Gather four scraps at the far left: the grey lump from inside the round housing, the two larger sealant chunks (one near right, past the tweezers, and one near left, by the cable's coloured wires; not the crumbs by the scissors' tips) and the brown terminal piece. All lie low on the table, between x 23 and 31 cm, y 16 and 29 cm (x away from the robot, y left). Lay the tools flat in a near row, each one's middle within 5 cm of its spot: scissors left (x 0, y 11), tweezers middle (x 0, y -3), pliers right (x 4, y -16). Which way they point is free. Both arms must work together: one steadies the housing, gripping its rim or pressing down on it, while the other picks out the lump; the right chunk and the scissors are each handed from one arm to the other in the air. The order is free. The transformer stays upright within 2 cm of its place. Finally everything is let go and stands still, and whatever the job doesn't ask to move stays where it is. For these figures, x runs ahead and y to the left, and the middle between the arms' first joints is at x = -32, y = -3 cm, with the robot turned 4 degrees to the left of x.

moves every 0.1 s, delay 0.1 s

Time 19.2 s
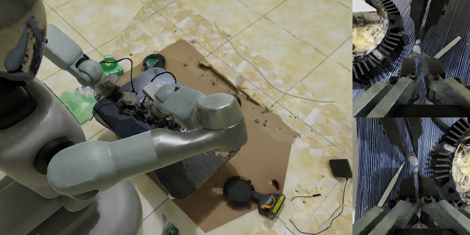C557 R472786421473593527569499573005e525658339 L469786422568567470459500409009e351685480

R500500499500500500516
R500500499500500500516
R500500499500500500513
R500500499500500500505e496490506
R507493498500503500500e496485501
R514487497499504499500
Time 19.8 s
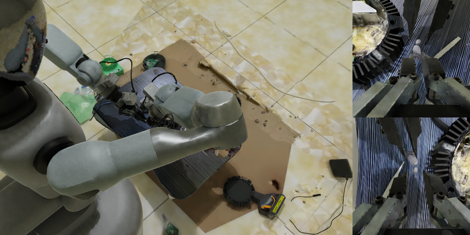C557 R472785421473593527570499572019e525656338 L469786422568567470459500409009e350685480

R531489499498516498512 L496495509
R545493501497526498512 L492490518
R552498503496531498509 L499490540500497500491
R557501506496533498500e500497495 L506493555500495501491
R558505506496533498500e499497503 L514497568501493500491
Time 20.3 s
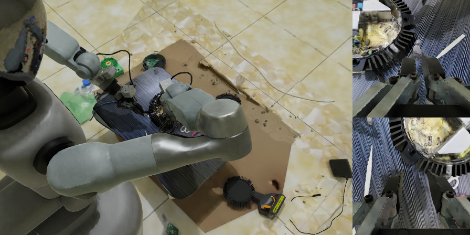C557 R494783421489595529594501534030e526655332 L468782435568567471462498408009e345682479

R561507506495533497500 L517500569501494500491e498505499
R559510506495533499500 L518504569501494500491e504509500
R558510507495533500500 L520506569501493500491
R556511507495531500500e496501522 L520511566501494501491
R553512508496529500500e494500527 L520512566501494500491
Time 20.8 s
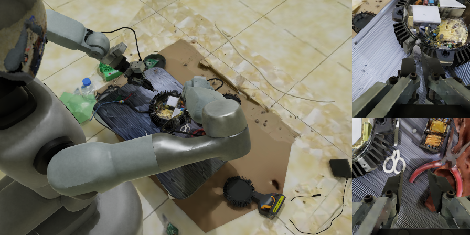C557 R522788422503598520597502475030e526658335 L478784467571567477471499404009e348685479

R542512505497521498500 L519520564501493500491e523519503
R529512503498514498500 L517528561501493501491e526525501
R512508502499506500500 L511532542500495501491
R506502502e494489514 L507531528500496500491
R503499501e492483515 L502524512
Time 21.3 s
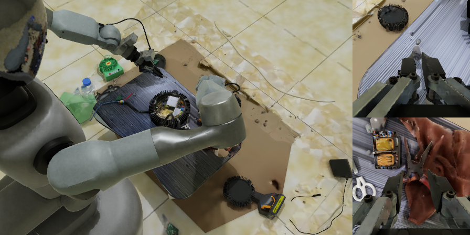C557 R533792423507599515589501455030e524659342 L485795489573567484479499402009e358692481

R505498500 L500514505
R503500500 L500505502
R502500502 L500503500
R502499501
hold
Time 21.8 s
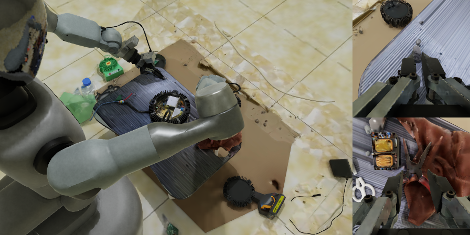C557 R534792423508599515589500455030e523656345 L485800492573567485480499402009e362695480

hold
hold
hold
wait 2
R499505500500502500500 L500500500500500500514
R498511499500504500500 L500499500500500500514
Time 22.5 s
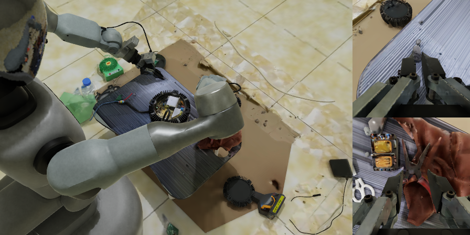C557 R534792423508598515589500454030e522656346 L485800492573567485480499402010e362695480

R498513499 L500499500500500500511
R500511500e496500511 L500499500500500500505
R502509501e495498512 L497491498501502501500
R504509500 L494483497501504502500
R503505500500501499478 L482480491502512506500
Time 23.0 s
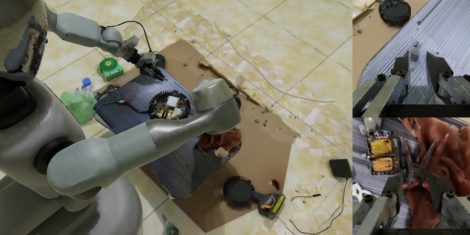C557 R533798424508598515587500451030e521657350 L484797491571568483478499403022e361692481

R501503500500500500478 L470483485504520511500
R500501500500500500484 L463486483506524513500
R500501499500500500487e497495506 L461490481507525513500
R500500499500500500487e496494506 L459495479509525513500e495487501
R501500499499500500487 L458497478510526512500e494490500
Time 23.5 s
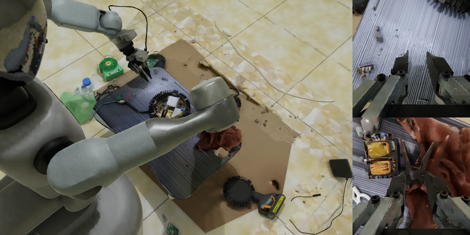C557 R534798424509598515587500451023e521657351 L464792482541585468438500421022e359682482

L464498476510525510500
L468501477510523508500
L480506480507516506500
L492509484504510503500
L499505492502505501500e503505500
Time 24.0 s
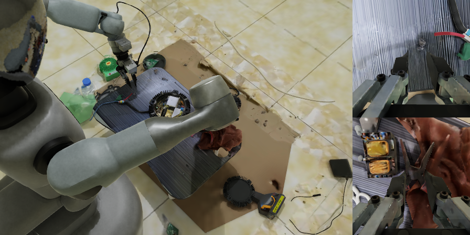C557 R533799424508599515587500451023e520657352 L450794472518594471416500446022e359678482

L500501497
hold
hold
hold
L501502499500505500500
L501505498500511500500
